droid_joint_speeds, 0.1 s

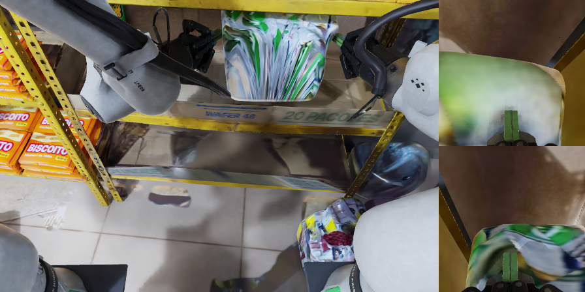R joints 3 -6 -18 -160 136 118 -66, 522 -309 764, 91 39 -13, -16 4 -99, 1. L joints -18 11 -7 -144 -158 116 64, 542 -28 761, 71 -70 -3, 25 22 94, 0. Camera -113 -15 1230, 58 -2 -82, -2 -100 1

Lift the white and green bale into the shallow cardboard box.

[0.09, 0.24, 0.11, 0.34, 0.48, 0.19, -0.10, 1.00, 0.00, 0.27, 0.01, 0.43, -0.03, 0.14, -0.01, 1.00]
